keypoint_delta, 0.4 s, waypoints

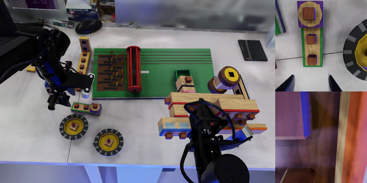R 164 478 296, -3 -6 100, -18 98 5, 31. L -183 639 412, 19 98 -3, -15 0 -99, 40. Camera 701, 4 82 57, 100 -4 0

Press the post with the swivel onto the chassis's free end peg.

R502498497498528501509466498 L499501500496500505495500496
